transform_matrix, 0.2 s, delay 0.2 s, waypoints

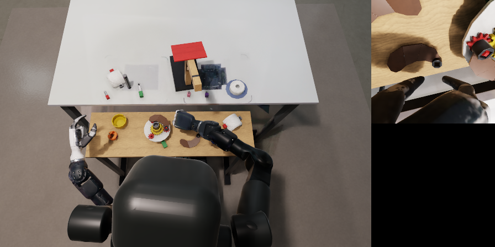R 467 1 -22, 49 14 -86, 6 98 19, 25, tips -1 90 168, 6 138 173, -6 102 117, -26 105 118, -44 107 116. L 385 370 144, 78 -59 22, 57 81 14, 46, tips -6 73 182, -5 140 187, 9 98 122, 27 101 123, 45 104 119. Camera 12 -37 1085, 37 1 -93, 4 -100 0
right matrix: -0.867 0.063 0.494 0.467 0.149 0.979 0.136 0.001 -0.475 0.192 -0.859 -0.022; gripper: 0.025; thumb: -0.001 0.090 0.168; index: 0.006 0.138 0.173; middle: -0.006 0.102 0.117; ring: -0.026 0.105 0.118; little: -0.044 0.107 0.116
left matrix: 0.258 0.568 0.781 0.385 -0.012 0.810 -0.586 0.370 -0.966 0.142 0.216 0.144; gripper: 0.046; thumb: -0.006 0.073 0.182; index: -0.005 0.140 0.187; middle: 0.009 0.098 0.122; ring: 0.027 0.101 0.123; little: 0.045 0.104 0.119

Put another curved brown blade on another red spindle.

right matrix: -0.867 0.058 0.494 0.474 0.145 0.980 0.139 0.011 -0.476 0.192 -0.858 -0.038; gripper: 0.032; thumb: -0.001 0.091 0.168; index: 0.006 0.137 0.173
left matrix: 0.259 0.566 0.782 0.385 -0.009 0.811 -0.584 0.370 -0.966 0.144 0.216 0.144; gripper: 0.051; thumb: -0.006 0.074 0.182; index: -0.005 0.138 0.187
